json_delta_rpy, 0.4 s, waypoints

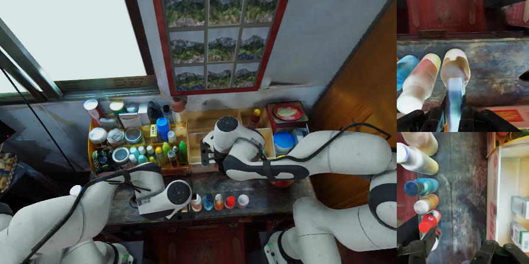R 320 -123 233, 0 -1 -100, 100 0 0, 62. L 217 67 182, 26 7 -96, 0 100 7, 19. Camera -93 -8 1179, 55 -2 -83, -7 -100 -2

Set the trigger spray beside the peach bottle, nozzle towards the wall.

{"right": {"position": {"x": 0.1, "y": -0.1, "z": 0.1}, "grip": 0.70}, "left": {"position": {"x": 2.7, "y": 1.3, "z": 1.0}, "rotation": {"roll": -0.3, "pitch": -0.2, "yaw": 0.1}, "grip": 0.00}}
